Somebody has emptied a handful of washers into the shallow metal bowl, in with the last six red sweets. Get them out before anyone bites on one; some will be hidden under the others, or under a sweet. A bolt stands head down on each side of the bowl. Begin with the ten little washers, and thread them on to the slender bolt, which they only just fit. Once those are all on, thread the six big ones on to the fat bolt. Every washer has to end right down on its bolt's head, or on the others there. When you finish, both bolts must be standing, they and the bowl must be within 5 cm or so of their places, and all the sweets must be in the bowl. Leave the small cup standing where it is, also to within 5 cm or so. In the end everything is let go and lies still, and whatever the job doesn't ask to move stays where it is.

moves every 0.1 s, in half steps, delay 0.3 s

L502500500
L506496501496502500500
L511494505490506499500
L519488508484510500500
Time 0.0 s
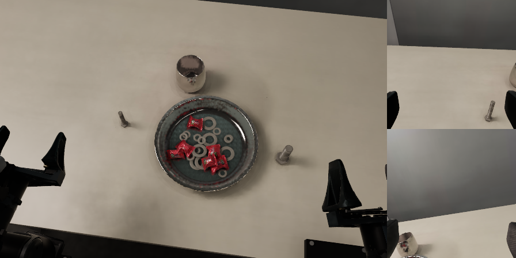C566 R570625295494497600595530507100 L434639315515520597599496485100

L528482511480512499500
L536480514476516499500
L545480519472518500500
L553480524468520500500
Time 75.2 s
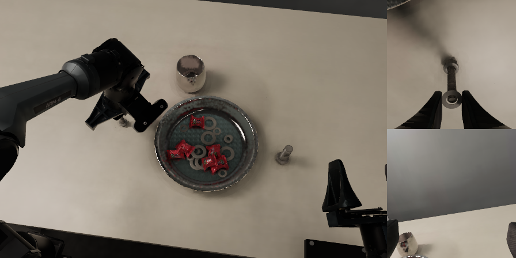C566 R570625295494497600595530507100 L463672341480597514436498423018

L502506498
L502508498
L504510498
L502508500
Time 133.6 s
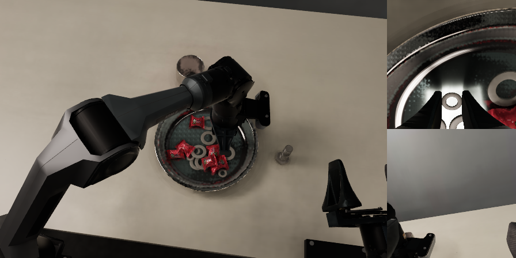C566 R570625295494497600595530507100 L522687335501600500493500400018

L500504500500500500505
L500504500
L500498500
L498490500
L498470498
L498452498
L498454498
L500458500
L502466500
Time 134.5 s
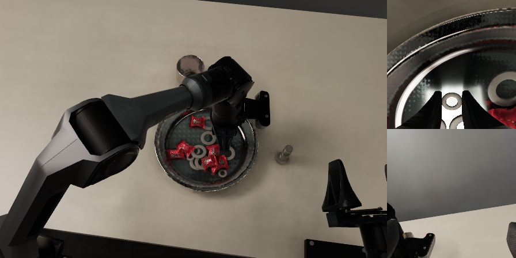C566 R570625295494497600595530507100 L522687335501600500493500400018

L500472500
L500478500
L500486502
L500494500
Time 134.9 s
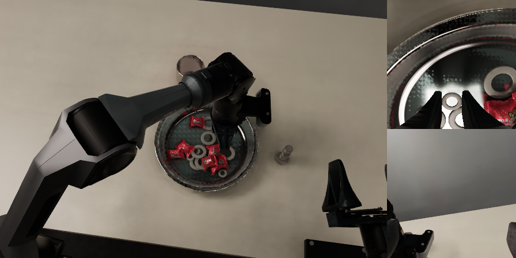C566 R570625295494497600595530507100 L522683335500600500493500400018

hold
hold
hold
hold
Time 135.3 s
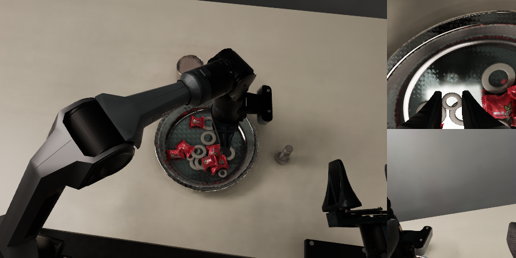C566 R570625295494497600595530507100 L523681335501600500493500400018

L490470499508510497500
L478438499517520494500
L452438502516526500500
L434456506513530506500
L428480507505528511500
L418496508502526516500
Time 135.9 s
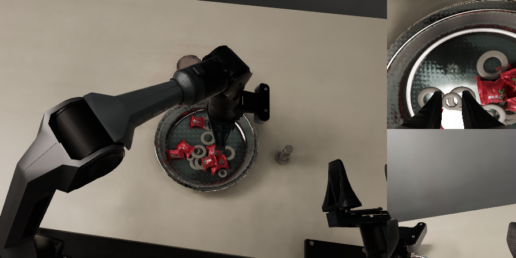C566 R570625295494497600595530507100 L520675334502600504489504401018

L414498509502526516500
L416498507502526516500
L416498507502526516500
L414498507502526514500
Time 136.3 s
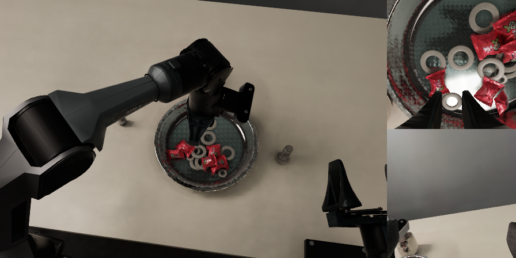C566 R570625295494497600595530507100 L506669335496600507472506404018

L418498506503526512500
L416498508503528512500
L414496509503528512500
L418498508503526512500
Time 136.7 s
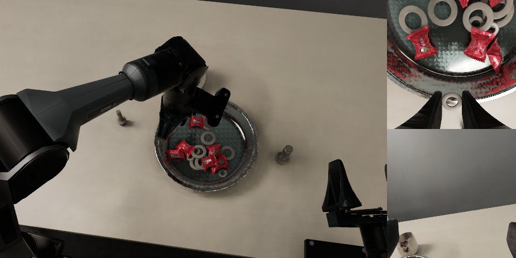C566 R570625295494497600595530507100 L494668335490599509461504408018

L420498506503526510500
L430500505503524510500
L438500506503522508500
L448500505503518508500
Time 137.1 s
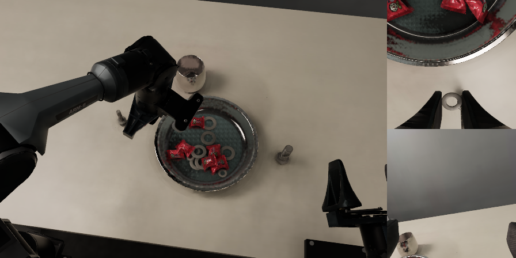C566 R570625295494497600595530507100 L480666336485598512449503414018

L460502505501514506500
L473510507500510504500
L481516510
L485520510
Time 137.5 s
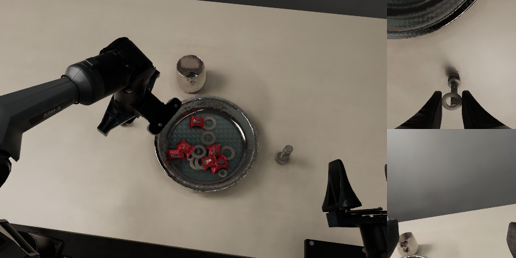C566 R570625295494497600595530507100 L470665336483597515440502420018

L489518509
L489518507
L489520507
L487524508
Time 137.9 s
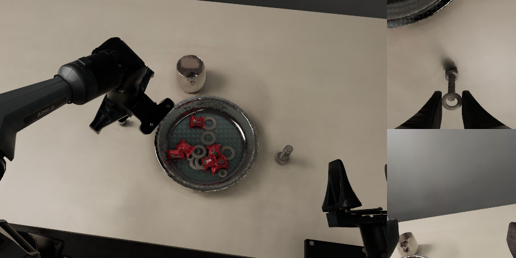C566 R570625295494497600595530507100 L467666338483597516439502421018

L489522507
L492520503
L494520501
L496520499
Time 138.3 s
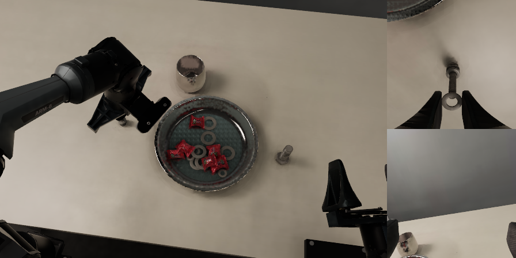C566 R570625295494497600595530507100 L466667339483597517439503421018

L496518499
L496518499
L496514500
L498508500
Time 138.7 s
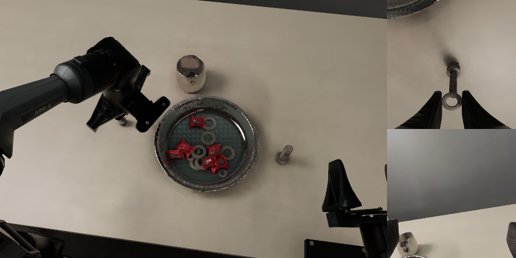C566 R570625295494497600595530507100 L466667339483597517438503421018

L498504500
hold
hold
hold
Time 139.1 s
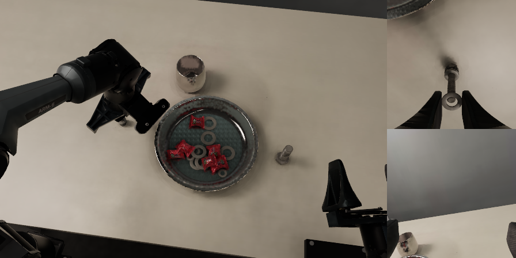C566 R570625295494497600595530507100 L465669339482597516438501422018

hold
L498504502
L497508506
L497508506
L495508507
L495508507
L493508507
L495508507
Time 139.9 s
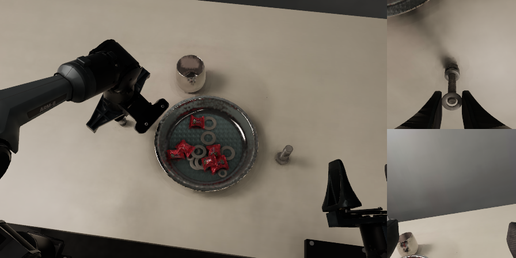C566 R570625295494497600595530507100 L465670340482597515438501422018

L495508505
L495508505
L495506505
L496504502
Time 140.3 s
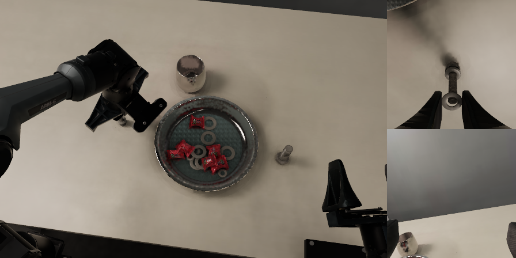C566 R570625295494497600595530507100 L464672341482597515438501422018

hold
L500504500
L502506500
L502508500
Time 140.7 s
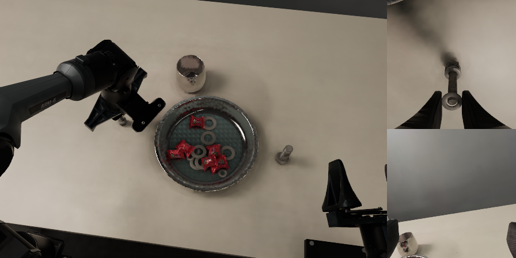C566 R570625295494497600595530507100 L463673342482597515438501422018

L504510498
L504506498
L502504500
hold
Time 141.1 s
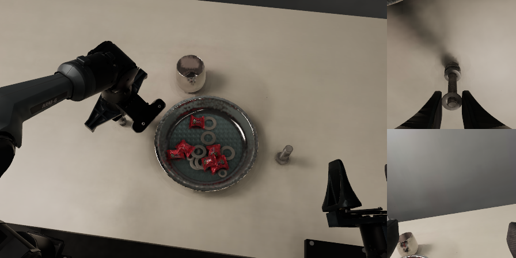C566 R570625295494497600595530507100 L463674342482597515437501422018

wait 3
L504506498
L504512498
L502518498
L502520500
L502520500
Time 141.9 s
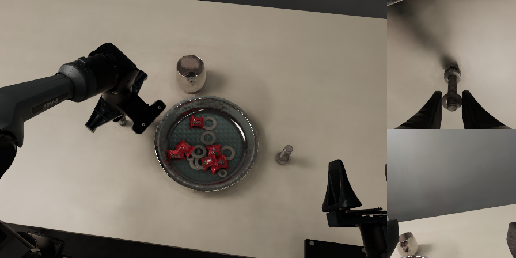C566 R570625295494497600595530507100 L463675342482597515437501422018

L502520500
L502512500500500500514
L502506500500500500509
hold
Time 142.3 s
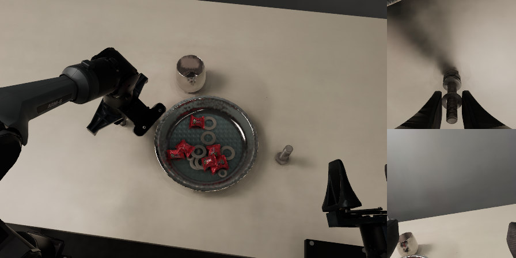C566 R570625295494497600595530507100 L463678342482597515438501422018

hold
hold
hold
hold
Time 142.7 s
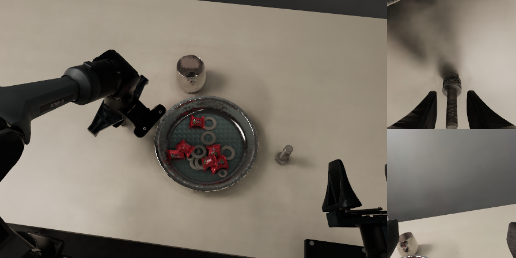C566 R570625295494497600595530507100 L463679342482597515438501422027

L513478490
L524458481
L546452468500502498500
L564450462498506496500
L560462464497504494500
L566476462493508493500
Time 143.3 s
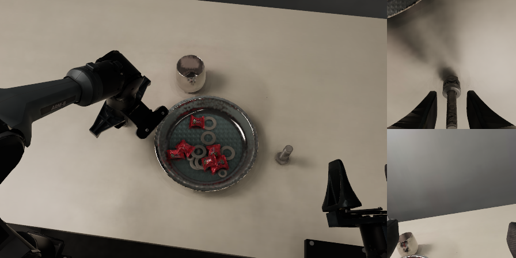C566 R570625295494497600595530507100 L465677340482597515437500423027

L571484459491510493500
L579490456491512491500
L583496453489514491500
L583502451489516493500
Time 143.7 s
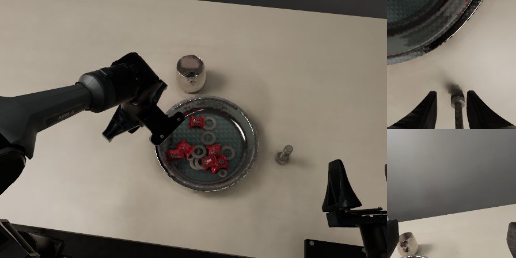C566 R570625295494497600595530507100 L474673335484598515433500426027

L583500453487516494500
L583500453487516494500
L583500451487516494500
L581500452489516493500
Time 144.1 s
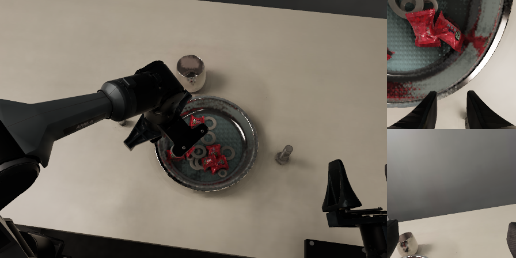C566 R570625295494497600595530507100 L487673328489599512427500431027

L581500452489516493500
L581500452489516493500
L577500454489516493500
L554498463491512495500
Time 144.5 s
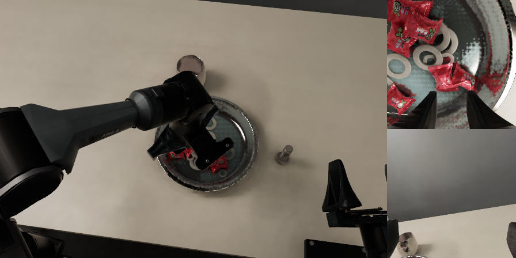C566 R570625295494497600595530507100 L502674321493599508421499439027

L544496468491510495500
L539496473494508497500
L539496475494508497500
L535494475494508497500
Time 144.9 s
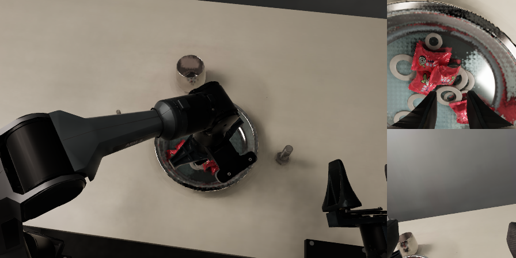C566 R570625295494497600595530507100 L511675316496600505417499444027

L530494478494508497500
L524494481494506497500
L522494481496506497500
L520494483496504497500
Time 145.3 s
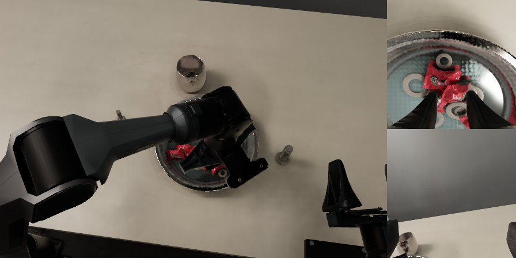C566 R570625295494497600595530507100 L517675313498600503415500447027

L520494483496504497500
L520494483496504499500
L514494486496504499500
L509494489
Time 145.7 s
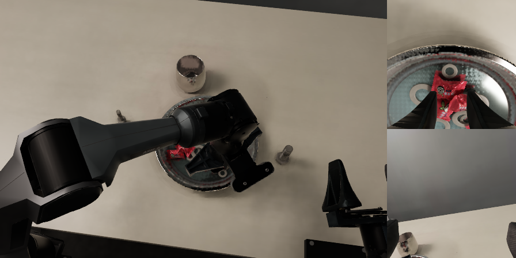C566 R570625295494497600595530507100 L520675312499600502414500449027

L505494491
L505492491
L505492491
L503494494
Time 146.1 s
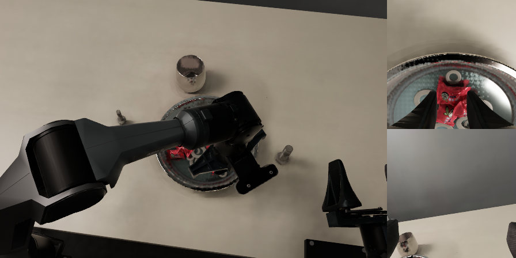C566 R570625295494497600595530507100 L521676311499600502413500451027

L501496496
hold
hold
hold
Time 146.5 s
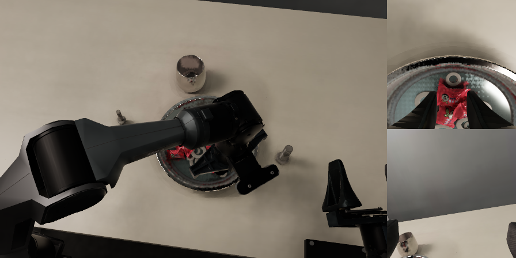C566 R570625295494497600595530507100 L522675310500600500413500451027

hold
L500504500
L502510498500502500500
L502512498
L502518498
L500522498500504500500
L500522498
L500524498
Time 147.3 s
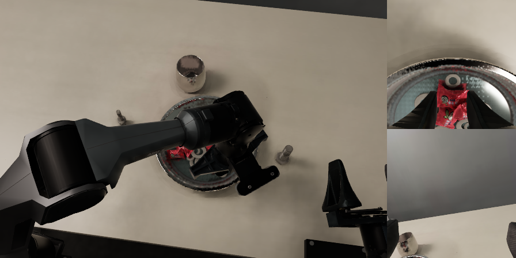C566 R570625295494497600595530507100 L522675309499600500412499452027

L500526498
L498524498500502500500
L498526500
L498526500
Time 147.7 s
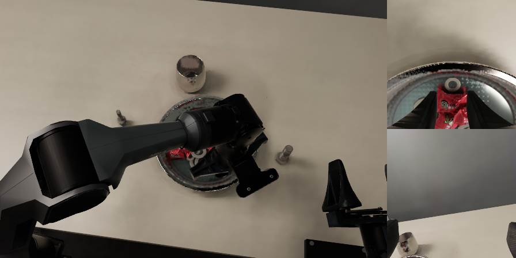C566 R570625295494497600595530507100 L522677309499600500412499453027

L500524500
L498524500
L498526500
L498524500
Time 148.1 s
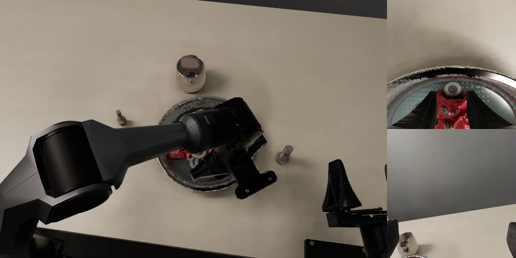C566 R570625295494497600595530507100 L522680309499600500411499454027

L498524502
L496524502
L495522507
L493522509
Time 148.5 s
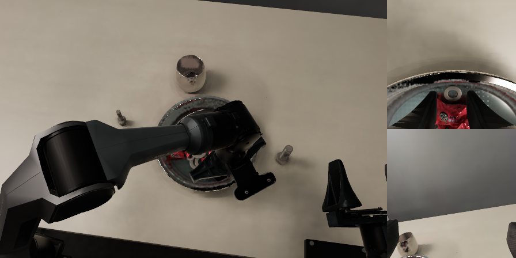C566 R570625295494497600595530507100 L522682309499600500411499454027

L493520509
L495518505
L495518505
L495518505
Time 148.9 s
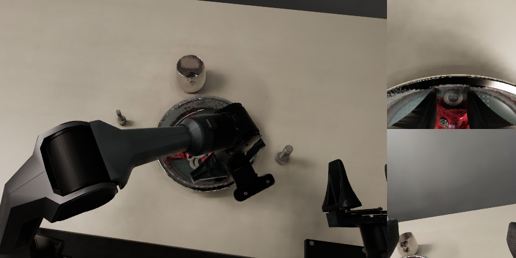C566 R570625295494497600595530507100 L522684309499600500411499455027

L495518505
L495516505
L495514505
L497512504
